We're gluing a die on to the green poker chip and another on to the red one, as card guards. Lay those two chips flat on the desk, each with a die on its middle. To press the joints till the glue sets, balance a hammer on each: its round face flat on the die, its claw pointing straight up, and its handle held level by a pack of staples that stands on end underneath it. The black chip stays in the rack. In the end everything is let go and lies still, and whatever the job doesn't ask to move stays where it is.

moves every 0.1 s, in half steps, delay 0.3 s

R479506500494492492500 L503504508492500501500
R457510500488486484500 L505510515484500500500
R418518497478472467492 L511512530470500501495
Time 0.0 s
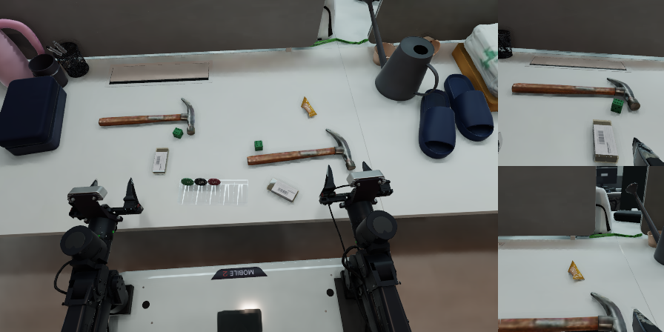C560 R557669347488498599599501512088 L411672338497506600600494503088

R391522497470462455492 L517512541460500500495
R374526496467454447489 L521518552449502501492
R369526498466454444493 L519528557442500500495
R367528498466452444491 L522538557436500500493
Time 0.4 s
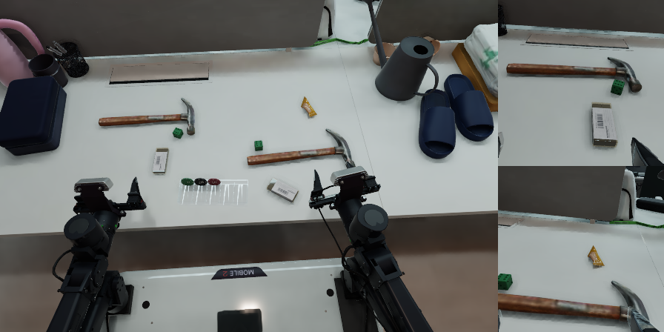C560 R542674346471517594594488531081 L413677343498527596600496503084

R365530496465452446494 L524540555435500499495
R365532494464450444490 L523542552433500500492
R365534491461448445493 L523542549432502499495
R366536486461448445490 L524544545431502500493
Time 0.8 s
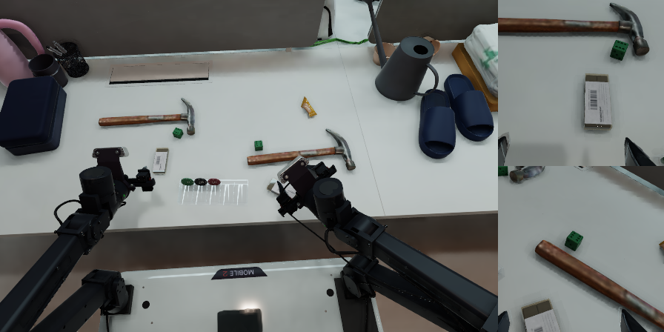C560 R519680345457547577574471560071 L417682353499559581600498503076

R368538483459446443493 L527542542429502499495
R375538482459448446491 L524538534435502499493
R385536479459450446494 L522534527440502498495
R422528480469460460494 L515524513455500500500
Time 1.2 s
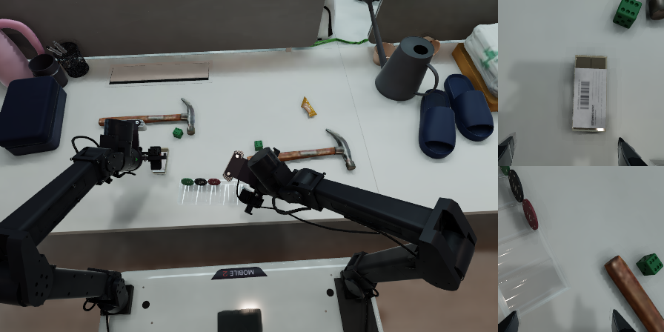C560 R492686345459579547539469587060 L421689365498587549600500503067

R452518479477470469500 L510516504467500501500
R486506485486484483500 L504506493482500500500
R499500489494492492500 L501502493491500498500
R506496490 L499498492
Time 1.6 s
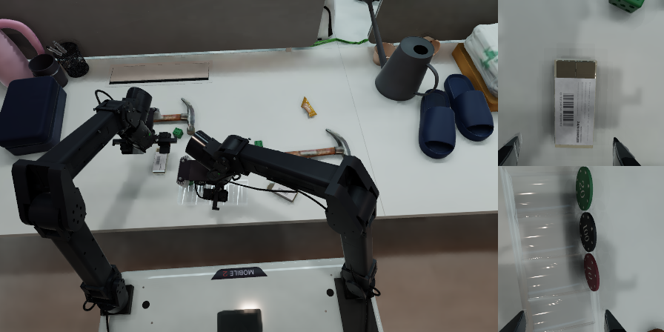C560 R471692344476595519507483598051 L425694373498598519600502502062

R501494496 L501498496
R501496496 L500498494
R502496494 L500498494
R501498496
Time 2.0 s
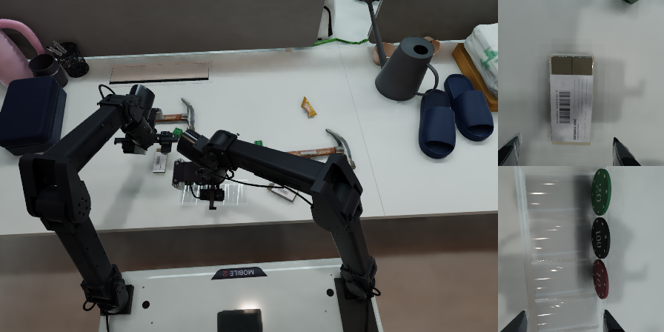C560 R470693343480597514502486599050 L426695372498599514600501501062

R500498497
hold
hold
hold
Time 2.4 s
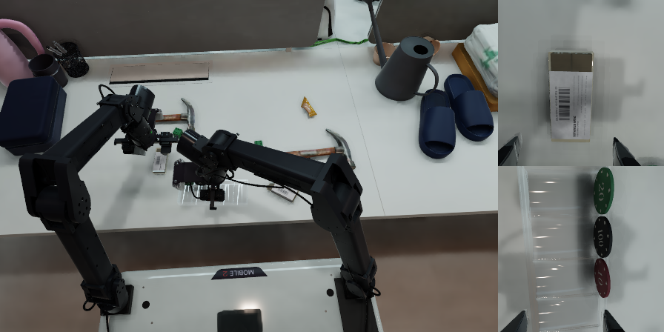C560 R470693343480597513501487599050 L426695372499599513600501501062

R501504511493500502491 L499510513489500501500
R503508524486500501491 L500522524476500500500
R506520539476500500480 L499542528457500500500
R510530549467498498484 L499552526446502501500
R507534535473498498486 L499550510457502500500
R505534518481498497494 L499544492474502499500
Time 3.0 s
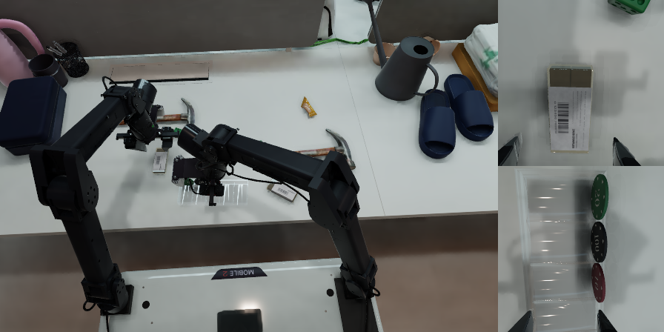C560 R469693345479597508500492600039 L426697377499600505600501502062

R497532500490496499500 L499534489490502499500
R493534496 L501534493
R496526502 L501526496
R497514503 L501510498
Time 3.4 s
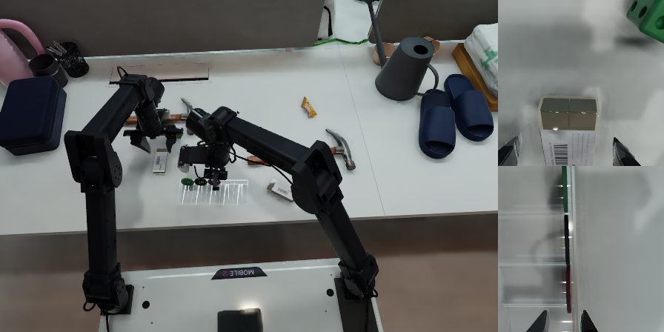C560 R471698352480598494501506600023 L425706380499599483600501502062

R500506500500500500477 L500502500500500500460
R500504500500500500477 L500502497497500500460
R500504500500500500490 L500502497497500500473
L501502496497500500483
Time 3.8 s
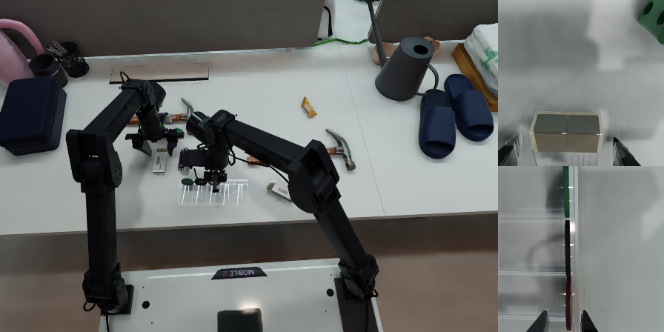C560 R470702352480598493500507600017 L425709379499598483600501501055

L501502496497500500483
L500502497500500500483
hold
hold
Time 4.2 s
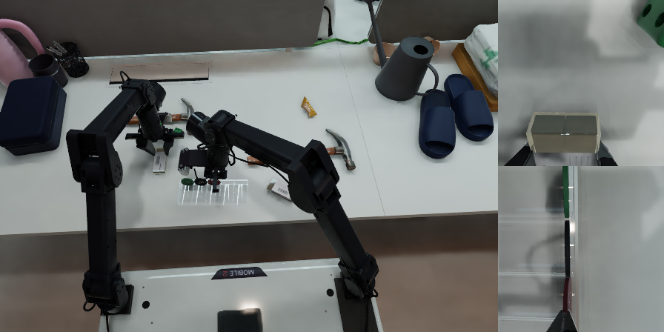C560 R470702352480598493500507600001 L425709379499598482600501501038

hold
hold
R502478501 L500480503
R500456503 L500460506
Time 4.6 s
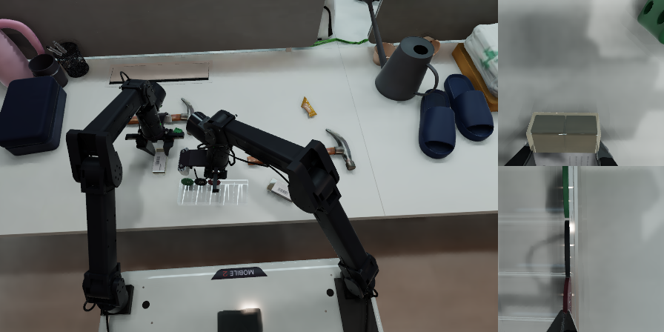C560 R470702352479598493500507600001 L425709379499598482600501501038

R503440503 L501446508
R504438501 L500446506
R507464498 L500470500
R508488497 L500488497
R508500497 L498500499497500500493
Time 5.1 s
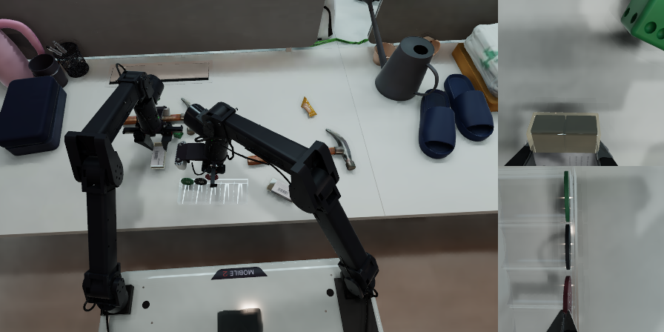C560 R469694353478597494500506600001 L425702381499599483600501501038

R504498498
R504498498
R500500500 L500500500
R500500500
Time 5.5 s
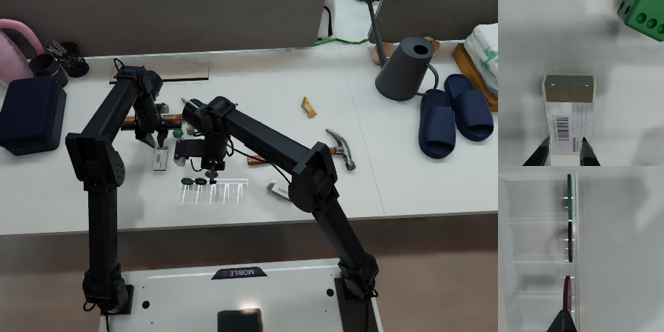C560 R469691353479598493500507600001 L425700380499598482600501501021

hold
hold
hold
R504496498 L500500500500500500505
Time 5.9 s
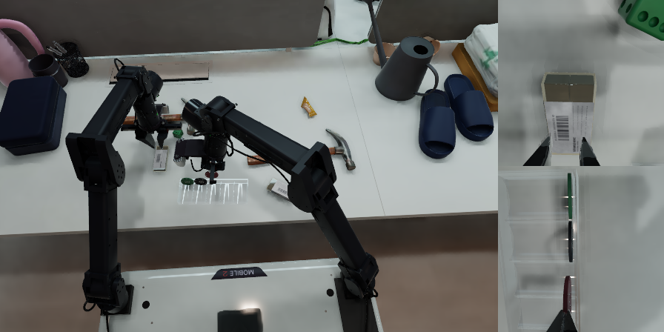C560 R469691353479598493500507600001 L425700380499598481600501501020

R506494500 L500500500500500500505
R504494498 L501500498500500500516
R503494500 L500502497500500500513
R503494500 L500502497500500500518
R500492500 L500500500503500500512
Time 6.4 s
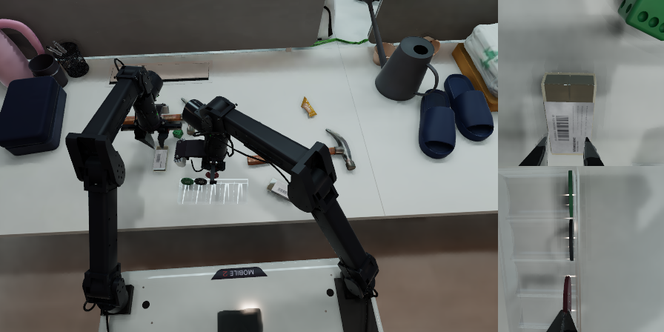C560 R470692353480598492500508600001 L425700380499598481600501501030

R500492500 L502506507503500500516
R500492500 L501514514503500500511
L501528511500500500508
L500540506
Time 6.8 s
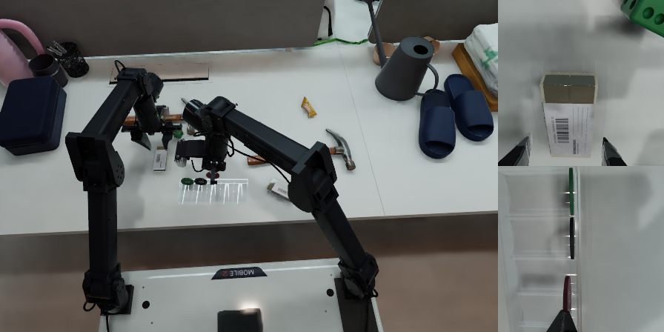C560 R470692353480598492500508600001 L425701380499598481600501501050

L500540500
L500538497
L501524498
L502508501
